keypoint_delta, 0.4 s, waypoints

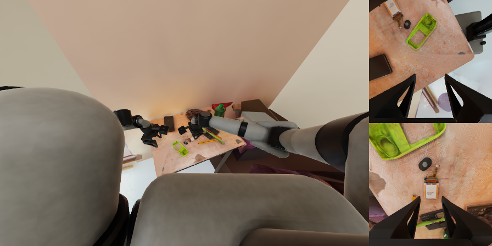R 78 559 424, 1 100 -1, -34 1 94, 46. L -143 506 339, 34 94 -6, -17 0 -98, 62. Base. Camera 599, 1 72 70, 100 -2 0

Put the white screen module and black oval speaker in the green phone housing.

R495501501501501495498501504 L492498500499500497497500507 B500500501
